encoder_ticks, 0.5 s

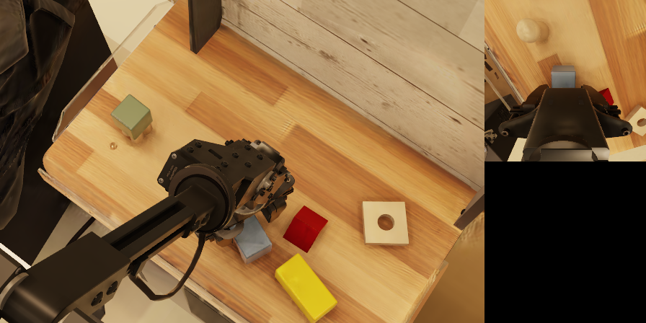R joints 0 3 45 2 42 -68, 232 3 40, 1 0 -100, 91 -41 1, 42. Camera 74 -109 767, 27 19 -94, 59 -81 0
2047,2081,2560,2073,2522,1276,42

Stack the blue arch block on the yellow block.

2047,2117,2570,2081,2483,1271,43
